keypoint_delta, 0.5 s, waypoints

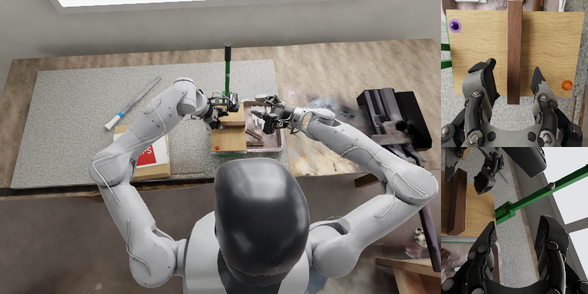R 125 802 460, -90 14 41, 16 -76 62, 54. L 2 885 426, 51 86 4, 6 1 -100, 45. Camera 1015, -1 94 34, 100 1 0

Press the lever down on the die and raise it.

R449378540491457517552542555 L393466469513501542463502539
